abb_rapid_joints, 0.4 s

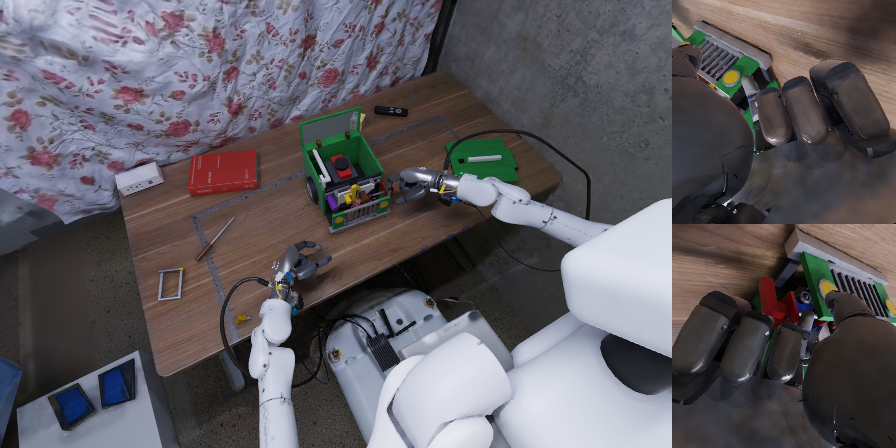R joints -66 -45 -18 -124 -23 -18 17, 495 -89 97, 8 50 -86, -99 15 0, 18, tips -60 -147 230, -60 -175 228, -25 -142 141, -5 -144 132, 11 -151 128. L joints 86 51 -2 -108 -9 -10 -12, 415 189 95, -6 -86 -51, 91 17 -39, 42, tips -73 138 217, -75 194 221, -35 149 126, -22 154 116, -3 163 109. Camera 30 341 963, 46 -23 -86, -45 -89 0
T_ROB_R: MoveAbsJ [-65.7,-45.4,-18.4,-123.6,-22.6,-18.2,16.6], vmax, fine, tool0;
T_ROB_R: g_MoveTo 18.4;
T_ROB_R: Set_thumb [-60.3,-147.1,230.1];
T_ROB_R: Set_index [-59.8,-174.7,228.1];
T_ROB_R: Set_middle [-25.0,-142.1,141.5];
T_ROB_R: Set_ring [-5.2,-143.6,131.6];
T_ROB_R: Set_little [11.1,-150.8,128.0];
T_ROB_L: MoveAbsJ [86.3,50.8,-1.6,-108.3,-9.2,-10.4,-12.2], vmax, fine, tool0;
T_ROB_L: g_MoveTo 42.4;
T_ROB_L: Set_thumb [-73.4,138.4,217.0];
T_ROB_L: Set_index [-75.4,194.3,221.0];
T_ROB_L: Set_middle [-34.9,149.4,125.5];
T_ROB_L: Set_ring [-21.6,153.7,116.2];
T_ROB_L: Set_little [-2.6,162.6,108.5];

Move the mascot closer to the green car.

T_ROB_R: MoveAbsJ [-70.5,-50.8,-8.7,-124.5,-18.1,-16.6,18.8], vmax, fine, tool0;
T_ROB_R: g_MoveTo 20.8;
T_ROB_R: Set_thumb [-59.9,-147.8,229.9];
T_ROB_R: Set_index [-59.5,-174.1,227.9];
T_ROB_R: Set_little [11.0,-151.0,127.9];
T_ROB_L: MoveAbsJ [88.6,56.6,-6.9,-104.2,-4.8,-18.2,-14.3], vmax, fine, tool0;
T_ROB_L: g_MoveTo 35.5;
T_ROB_L: Set_thumb [-72.0,141.3,216.5];
T_ROB_L: Set_index [-73.8,190.8,220.6];
